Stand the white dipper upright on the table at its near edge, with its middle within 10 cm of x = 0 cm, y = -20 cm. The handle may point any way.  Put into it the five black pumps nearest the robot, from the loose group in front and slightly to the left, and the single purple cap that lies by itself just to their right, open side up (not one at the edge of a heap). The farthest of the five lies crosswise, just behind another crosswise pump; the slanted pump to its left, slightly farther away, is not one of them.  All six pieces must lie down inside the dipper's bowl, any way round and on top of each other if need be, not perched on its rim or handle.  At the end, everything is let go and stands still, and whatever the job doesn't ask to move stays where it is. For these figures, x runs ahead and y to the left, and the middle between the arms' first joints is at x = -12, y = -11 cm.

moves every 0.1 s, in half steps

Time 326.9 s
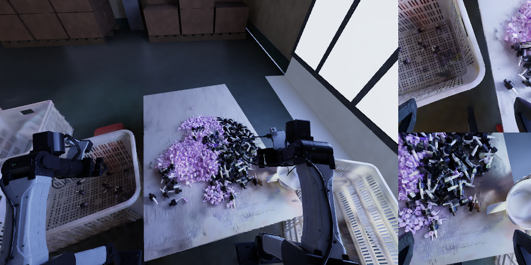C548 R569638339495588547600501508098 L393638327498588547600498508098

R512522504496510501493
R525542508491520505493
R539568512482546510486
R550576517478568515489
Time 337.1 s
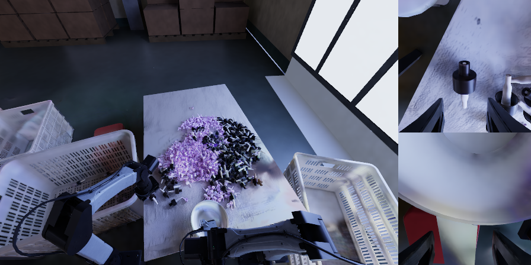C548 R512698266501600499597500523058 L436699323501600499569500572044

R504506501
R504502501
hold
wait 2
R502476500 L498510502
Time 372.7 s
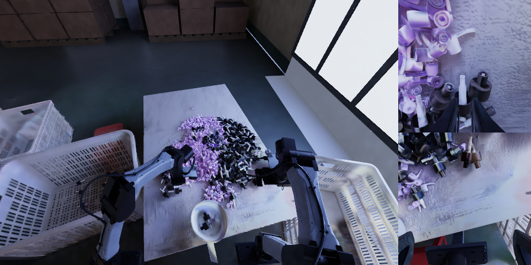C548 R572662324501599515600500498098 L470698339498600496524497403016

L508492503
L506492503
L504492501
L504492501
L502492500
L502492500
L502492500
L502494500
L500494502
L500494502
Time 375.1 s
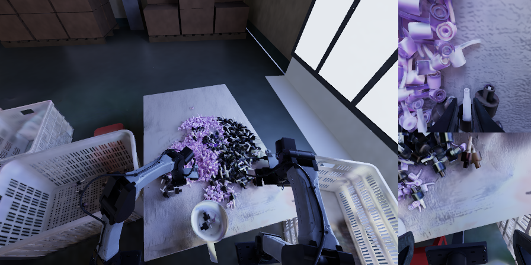C548 R572662324501599515600500498098 L472702340501600500523500403016

L497554495493500505500
L497552493493500505500
L493552491491500507500
L493548489491500507500
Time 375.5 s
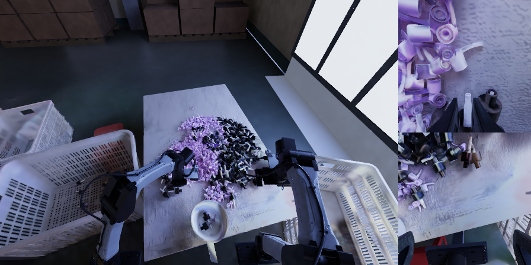C548 R572662324501599515600500498098 L472704340501600501523501403016

L493544489491500507500
L491544489491500507500
L492542487491500507500
L492542487491500507500
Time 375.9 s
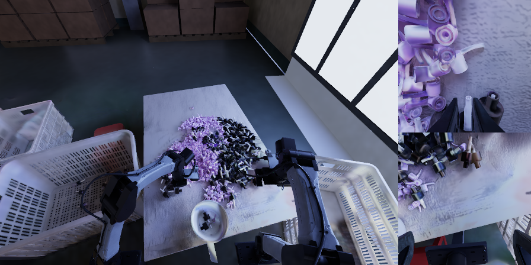C548 R572662324501599515600500498098 L472705340501600501523500403016

L493536489491500507500
L495522493493500505484
L498506498498500502484
L500496500500500500495
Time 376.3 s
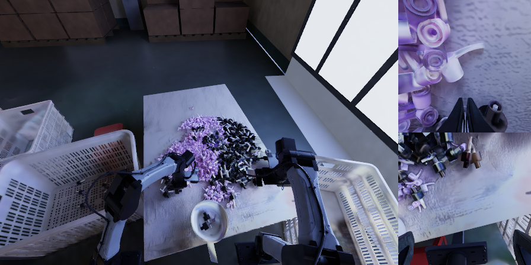C548 R572662324501599515600500498098 L471709339499600498523498403006

L500496500500500500495
L500498500500500500495
L500482500
L500466500
L502434498
L504406499
L510392485
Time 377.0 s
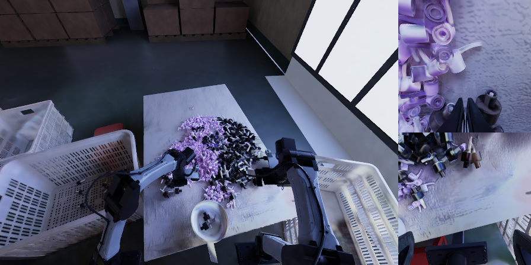C548 R572662324501599515600500498098 L473703340499600498522498403006

L514386470
L512402461
L509416463
L498438473
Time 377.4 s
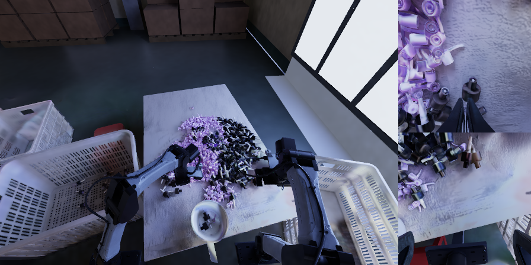C548 R572662324501599515600500498098 L476693337498600497521497402006

L492456485
L493464493
L496464497505498497495
L498464500505498495495
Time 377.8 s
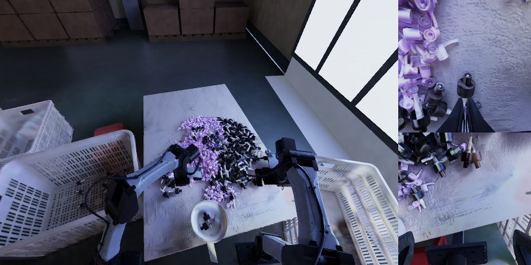C548 R572662324501599515600500498098 L475692335496600495522496402006

L498464502507498495495
L500468502507498495495
L500476502505498497495
L500490502
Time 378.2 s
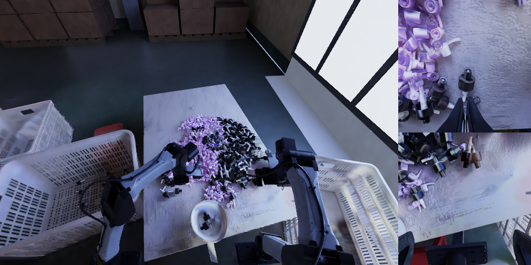C548 R572662324501599515600500498098 L476687335499600498522498403006

hold
L498508500
L498508500
L498508500
L498508500
L500508500
L500508500
L500508500
L500508500
L500506500
L519502482
L539496465500496502495
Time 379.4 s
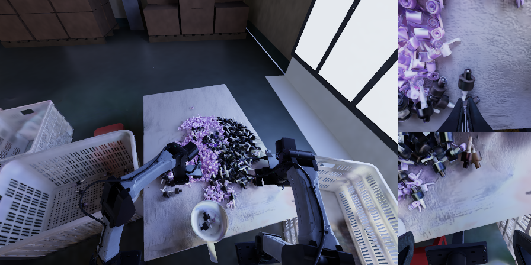C548 R572662324501599515600500498098 L476686335499600498523499403006

L577490430498488500495
L606484404498480500495
L625484390498472500495
L629492387498466500495
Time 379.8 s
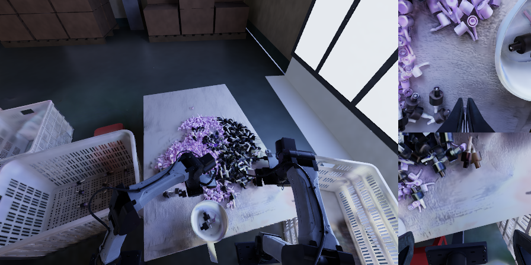C548 R572662324501599515600500498098 L494683320500600500527500404006

L616524391495462503495
L605550398495460503495
L566586431495468505495
L537608465497476504495
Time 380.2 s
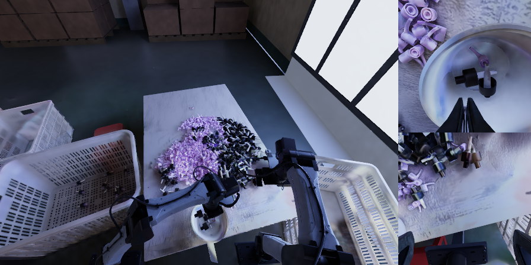C548 R572662324501599515600500498098 L509691302497600498538499407006

L517598494500484500495
L514582512501488496495
L520548515503494492495
L518524515503496492495
